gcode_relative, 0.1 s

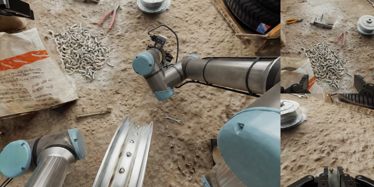R 509 -111 99, 62 -36 -70, -50 -87 0, 21. L 382 343 450, 51 0 -86, 1 -100 1, 88. Camera 72 3 770, 29 0 -96, 2 -100 0

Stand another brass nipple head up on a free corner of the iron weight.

T1 G91 G1 X0.6 Y-0.5 Z5.7 A0.2 B0.9 C1.4 S20.4
T2 G91 G1 X0.0 Y0.0 Z0.0 A0.0 B0.0 C0.0 S87.6
